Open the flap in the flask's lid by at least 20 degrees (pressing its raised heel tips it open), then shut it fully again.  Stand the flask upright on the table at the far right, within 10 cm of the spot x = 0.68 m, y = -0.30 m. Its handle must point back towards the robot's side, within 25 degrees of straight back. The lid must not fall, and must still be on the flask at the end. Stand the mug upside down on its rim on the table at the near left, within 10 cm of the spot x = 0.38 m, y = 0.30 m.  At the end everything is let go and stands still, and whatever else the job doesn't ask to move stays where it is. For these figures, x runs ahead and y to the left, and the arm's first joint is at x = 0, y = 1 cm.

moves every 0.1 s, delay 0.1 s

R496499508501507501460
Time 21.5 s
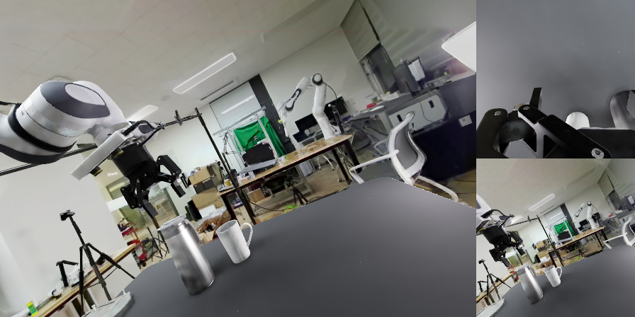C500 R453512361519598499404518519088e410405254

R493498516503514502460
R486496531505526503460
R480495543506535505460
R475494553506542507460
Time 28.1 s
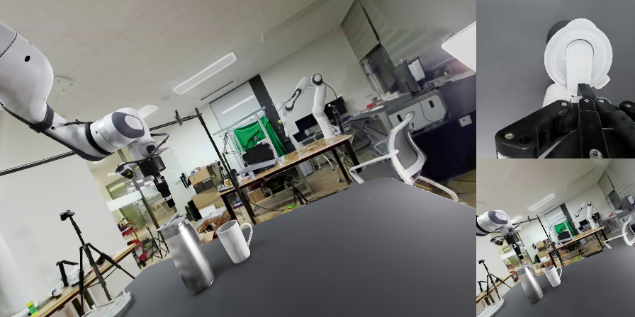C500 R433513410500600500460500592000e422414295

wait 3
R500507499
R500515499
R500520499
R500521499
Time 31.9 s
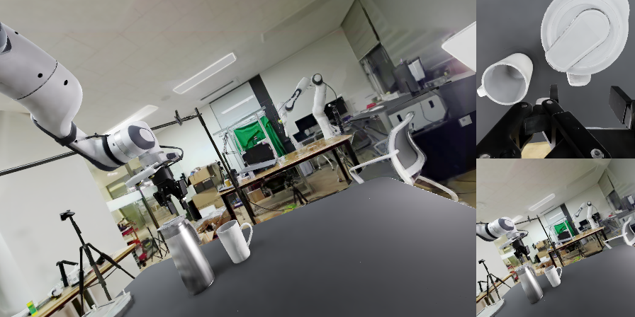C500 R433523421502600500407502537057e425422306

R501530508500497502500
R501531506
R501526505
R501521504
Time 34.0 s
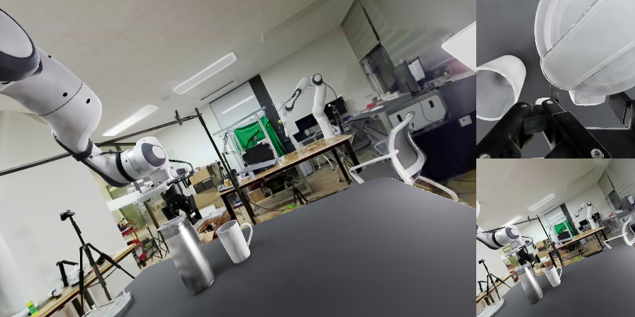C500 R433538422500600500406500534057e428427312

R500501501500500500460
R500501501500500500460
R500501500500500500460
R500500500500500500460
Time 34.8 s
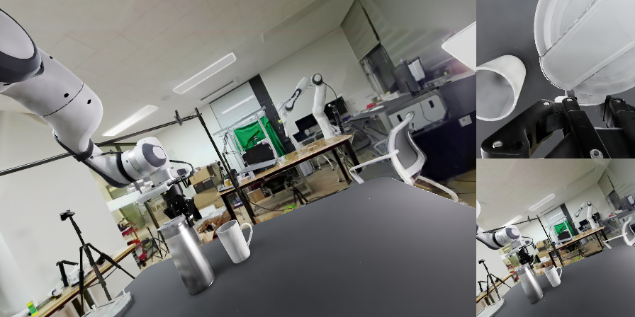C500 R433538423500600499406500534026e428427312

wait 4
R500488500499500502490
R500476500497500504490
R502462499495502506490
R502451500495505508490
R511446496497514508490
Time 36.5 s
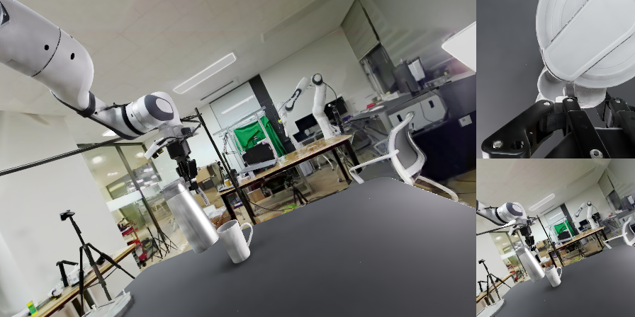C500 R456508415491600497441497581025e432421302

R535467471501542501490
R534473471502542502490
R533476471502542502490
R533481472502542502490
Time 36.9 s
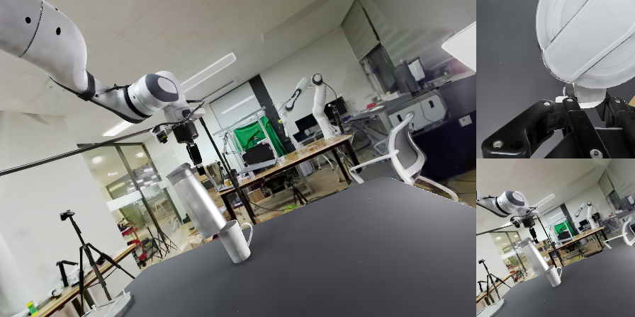C500 R470500409492600501478497597025e432418297

R533483473503543502490
R533487475503543502490
R533489476504543502490
R534493477504542501490
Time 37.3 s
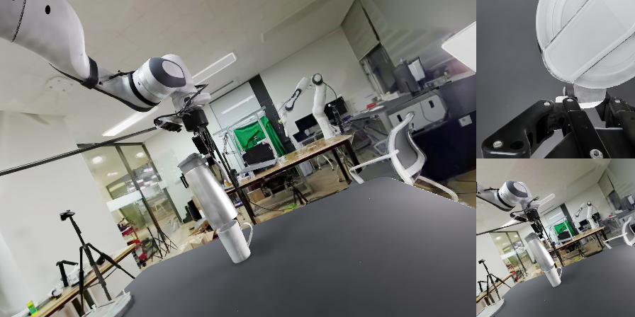C500 R483497401493600503518499598025e433416293

R535495478505542501490
R535498479505542501490
R535500479505543501490
R535504479505543501490
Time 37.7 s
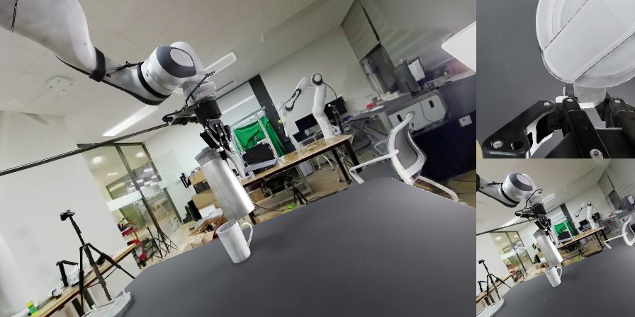C500 R497498394496600505555498584025e435415291

R535507480506542500490
R535512481506542500490
R536516482505542500490
R537521482505543500490
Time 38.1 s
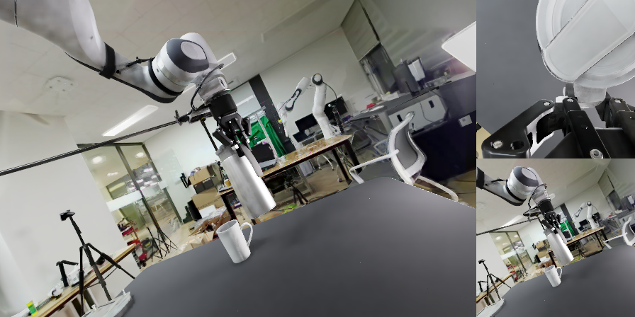C500 R510502387500600506583497555025e437415290

R539526483505543500490
R541531484505542500490
R542535484505542500490
R541536486505542499490
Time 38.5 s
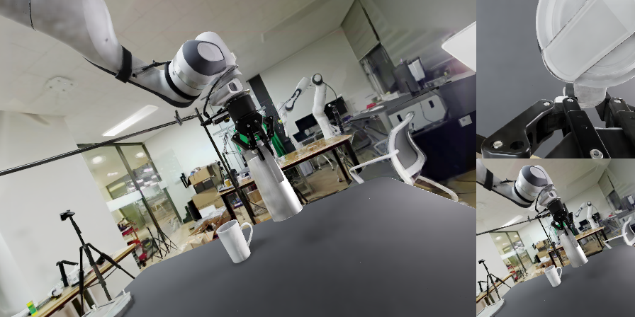C500 R522511380503600505598496518025e440417292

R541536487505541499490
R534532490506536499490
R529528493506531499490
R520522499506522499490
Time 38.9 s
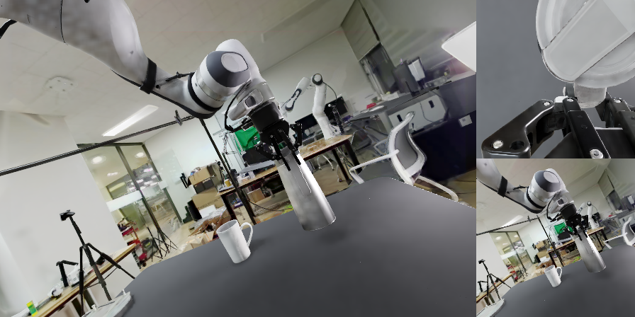C500 R534525374506600503598495482025e445421296

R512517503505515499490
R506507506505509499490
R504499507505506499490
R503493507506505499490
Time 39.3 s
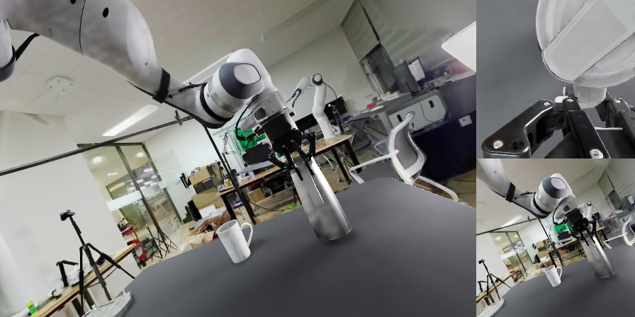C500 R538533373507600502595494470025e447424299

R503490507506505499490
R503490507506505499490
R503490506505504499490
R502491504504503499490
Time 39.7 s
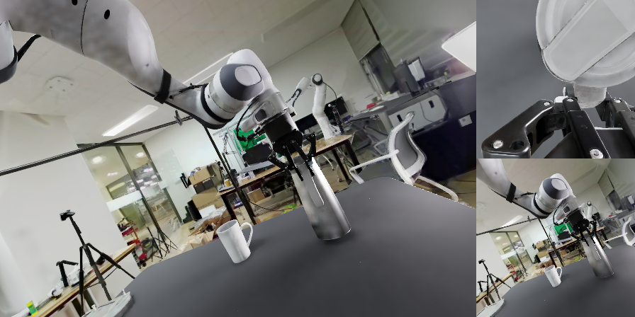C500 R538533374507600504595495468025e448425299

R500492502503502499490
R498494501
R497496500
R496499499
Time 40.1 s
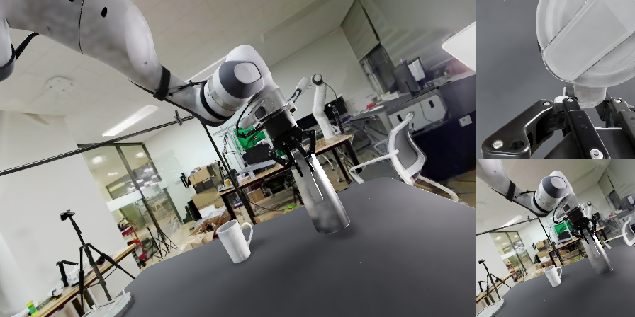C500 R539530375508599508594495466025e447424298

R496501498
R497502497
R498502498
hold
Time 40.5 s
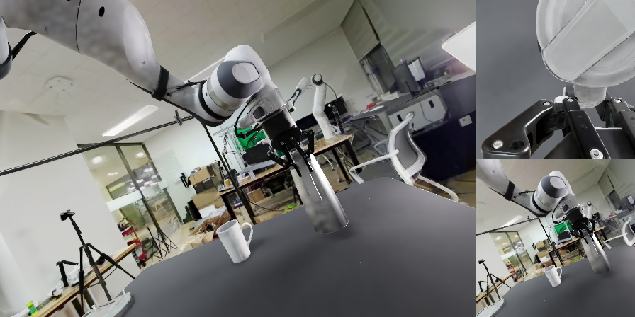C500 R538530375508599507594495466025e447424298

hold
hold
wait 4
R501507500501500499490
R501514500503500498490
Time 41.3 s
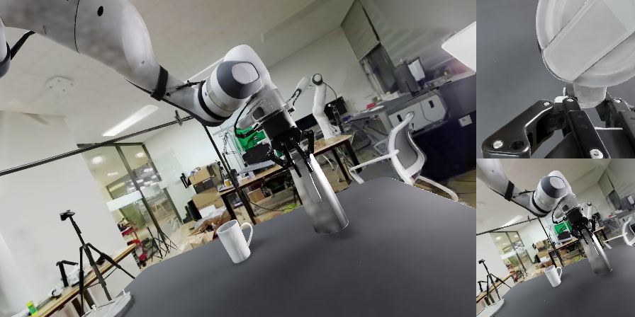C500 R538530375508599508594495466025e447423298

R500518500503500498490
R499520500
R498517500
R500513502
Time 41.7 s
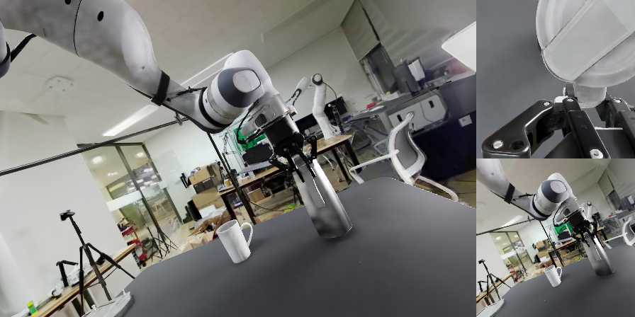C500 R538534374510599510593494464025e446423298

R501512504
R502511504
R502510505
R502508505
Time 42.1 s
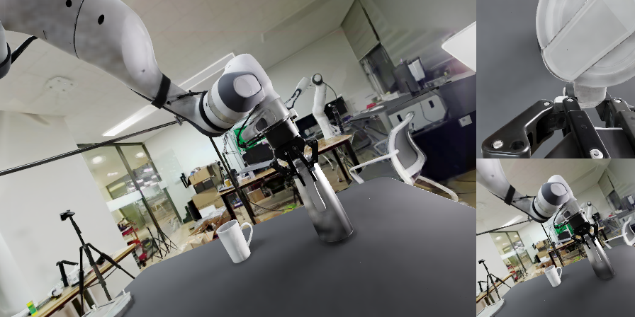C500 R538537373510599510593494464025e446424298

R502507505
R502506505
R503505505
R503505505
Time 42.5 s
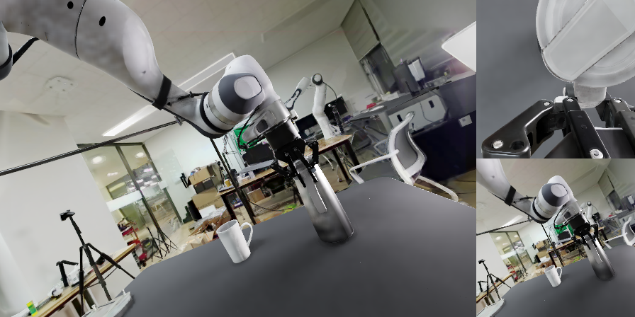C500 R538537373510599510593494464025e447424298

R503503504
R502503503
R502503503
R502503502
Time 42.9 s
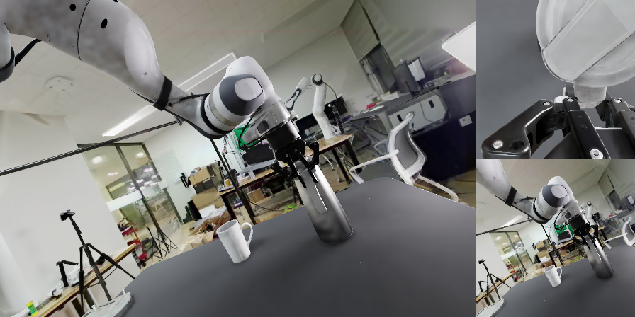C500 R538538374510599511594494466025e447424299

R502502500
R501502499
R500502498
R499502498
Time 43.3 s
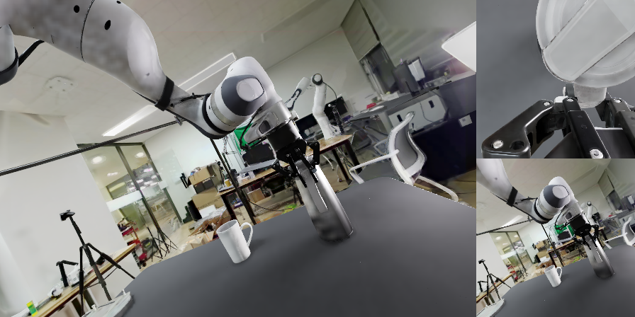C500 R539538375510599511594494466025e448425299

R498501498
R498501498
R498501498
R498501498
R498501498
R498501498499500501532
R498501498499500501532
R498501499499500501531
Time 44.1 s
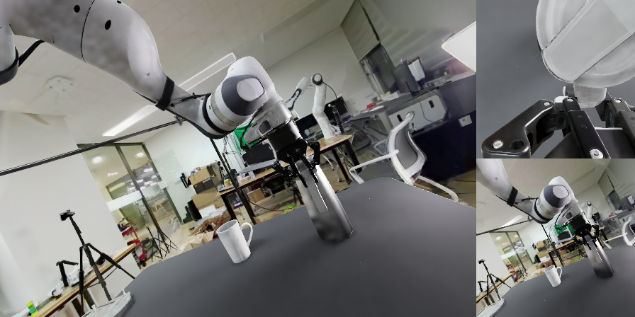C500 R538538375510599511594494466030e448425299

R500500500500500500523
R501498501500500499513
R501498501
R501498501
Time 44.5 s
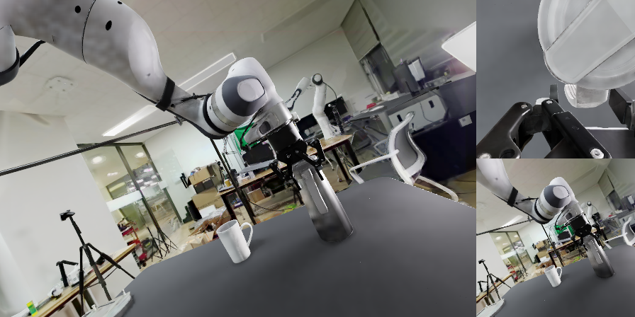C500 R538539374509599510594495466057e448425299

hold
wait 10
R500487497
R499475496
R498456494
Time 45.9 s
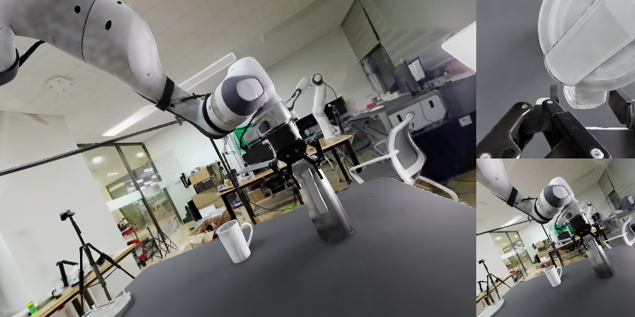C500 R539538375510599510594494466056e447425299

R495441491
R489438491498497502532
R485441491496493502532
R476458497491480503528
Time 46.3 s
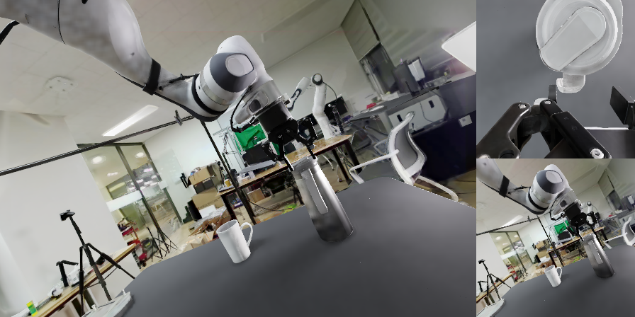C500 R539522374512599511594492467064e444420295

R470475502487467503519
R465488507484458503509
R464495511482453502500
R464497512481451502500
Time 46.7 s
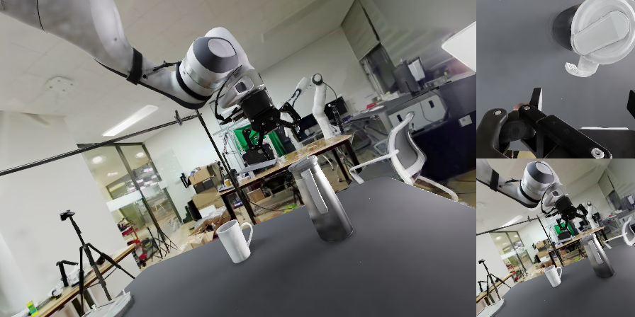C500 R531513374509600501600491498088e440418293

R465496513481450503500
R466497513481450504500
R468498512480450504500
R469500512479450504500
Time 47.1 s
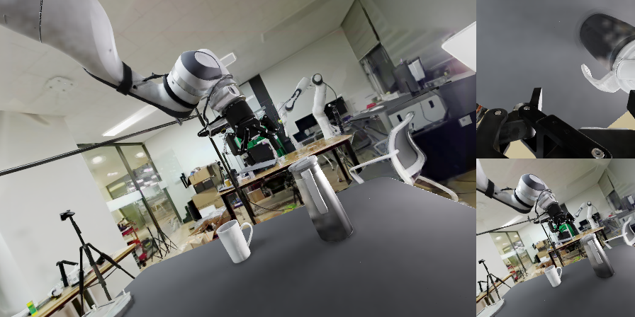C500 R519512378512599487588496548088e438418295

R469502513479450504500
R469503513478451505500
R468504513477451506500
R469504512476452506500
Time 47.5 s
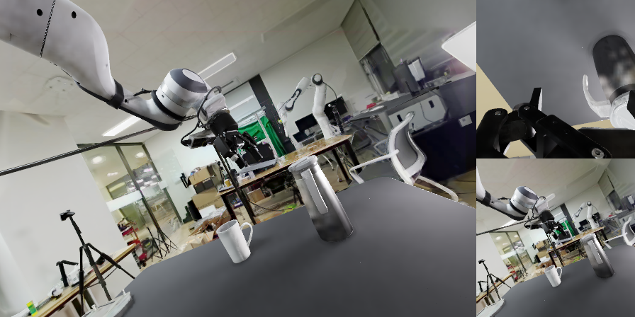C500 R509512382520595475554511584088e435419299

R469505513475452506500
R469506513474452506500
R468508513473453506500
R468509513472454506500
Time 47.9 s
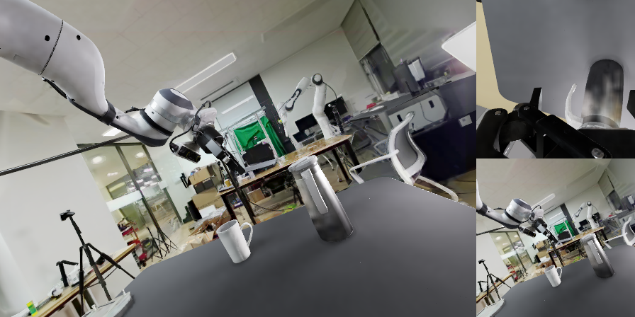C500 R499513386532588465508534594088e432421303

R468509512471454506500
R468510512470455506500
R468511512469456506500
R468512511468457505500
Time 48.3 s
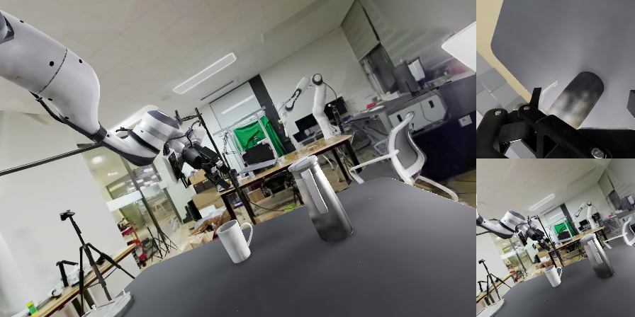C500 R488516390547579461466557575088e427423307

R468513511467457505500
R467515510466458504500
R467515509465458503500
R467516509464459502500
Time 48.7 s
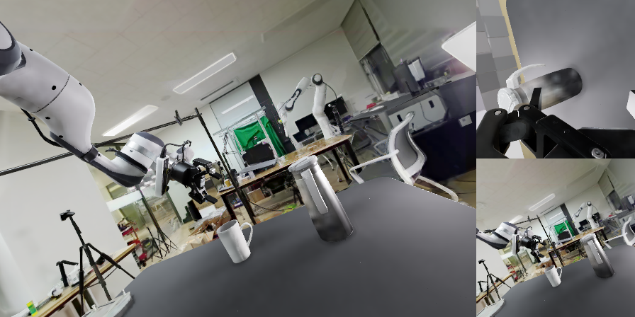C500 R478519395563568462440573533088e423426312

R466517508463460501500
R466518508462461499500
R466520509461462498500
R466521509460463496500
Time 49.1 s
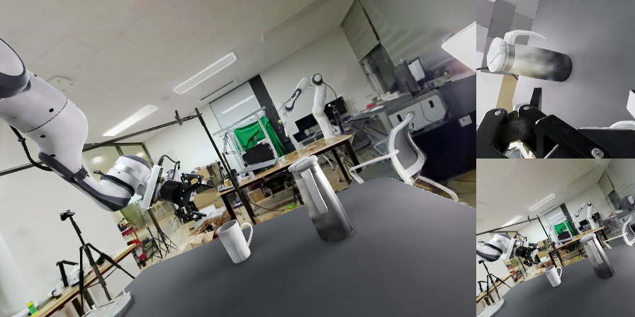C500 R467524400578555471439576480088e417429315

R466523510460464495500
R466524510459465493500
R466526510459466492500
R465527511459467489500
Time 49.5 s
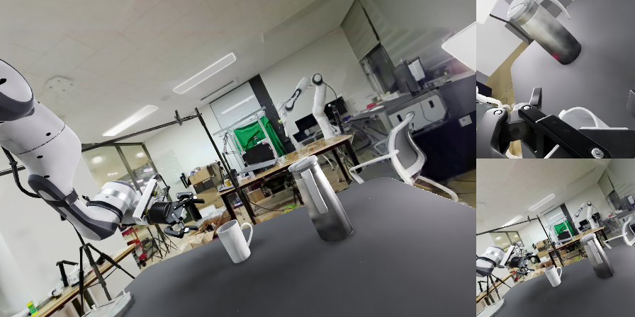C500 R455531404590541485461562433088e411433319

R465528511459467488500
R465530511459468487500
R465531511459469486500
R473535509465474488500
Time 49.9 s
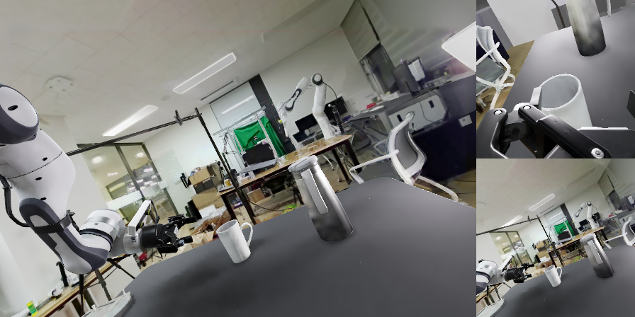C500 R444540409596527506496533406088e404439323

R480539507471479490500
R491543505479486493500
R499545504486491496500
R504541503491495498500
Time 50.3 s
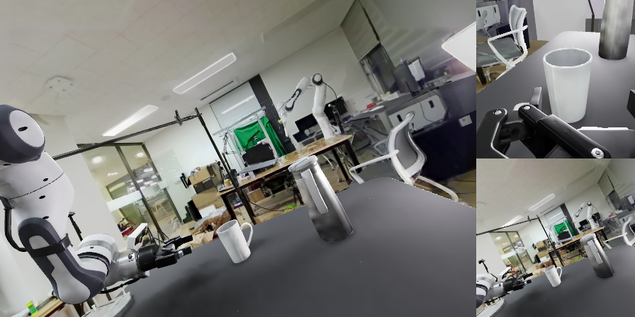C500 R437551411596520521520506402088e400446327

R506535504494498499500
R505523505496499500500
R503514506
R501508505
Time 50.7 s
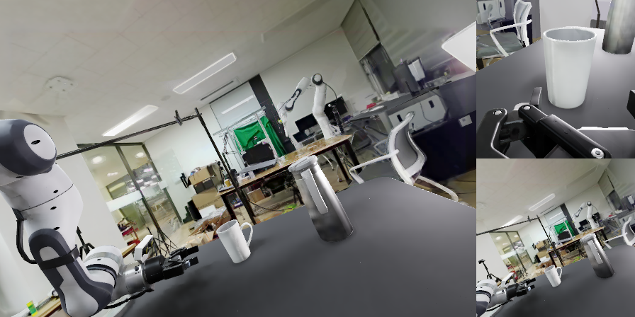C500 R438560411596519523523501403088e400451330

R501505504
R501505503
R501505503
R501504502
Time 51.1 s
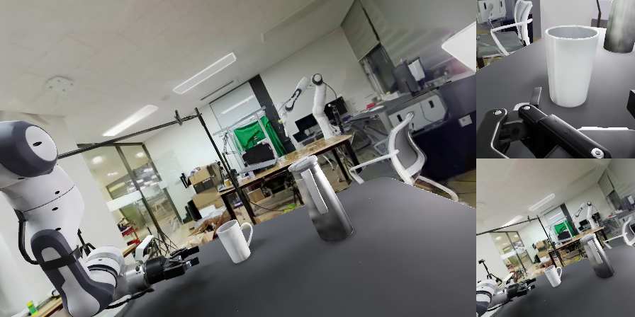C500 R438561412595519523523501403088e400452330

R501504501
R501502500
hold
hold
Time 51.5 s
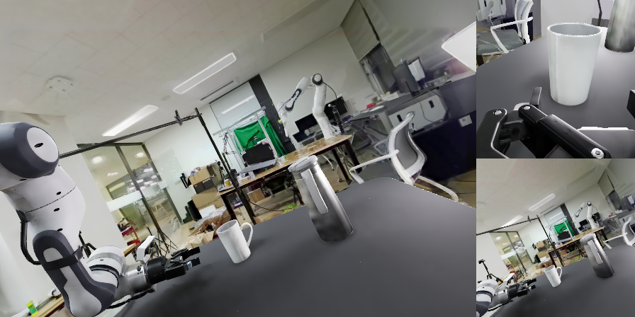C500 R438562412595520523523500403088e400453330

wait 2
R510504502
R521507504
R532511507
R540514510
R541514511
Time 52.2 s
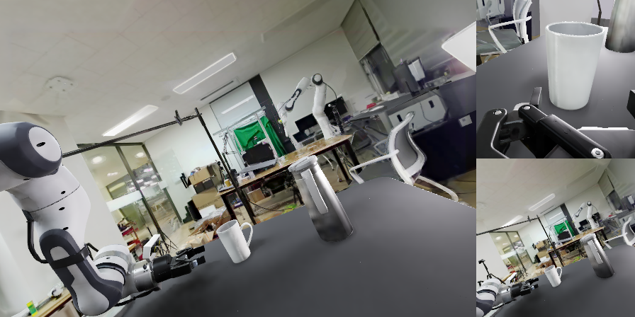C500 R444563414595520522523499403088e402454331

R538514511
R532511510
R527509509
R524508509
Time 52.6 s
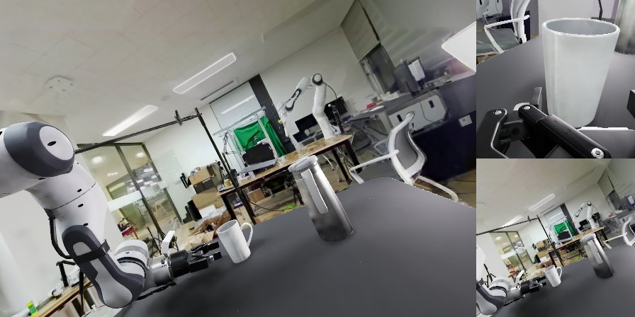C500 R456567416596520522522499403088e406457333

R524507509
R525507508
R526507508
R523507507
